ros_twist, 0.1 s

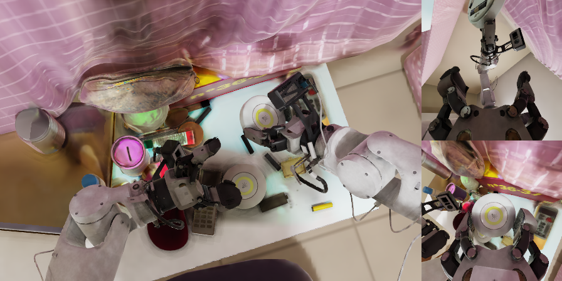R 442 -164 156, 60 56 -57, 46 -82 -33, 94. L 352 -79 220, 15 -98 10, 64 17 75, 111. Camera 186 -8 1288, 20 -4 -98, -21 -98 0

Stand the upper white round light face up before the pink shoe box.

right_twist: {linear: {x: 0.026, y: 0.013, z: -0.055}, angular: {x: -0.15, y: 0.02, z: -0.04}}
right_gripper: {position: 0.053}
left_twist: {linear: {x: -0.010, y: 0.005, z: -0.004}, angular: {x: 0.11, y: -0.22, z: -0.17}}
left_gripper: {position: 0.112}
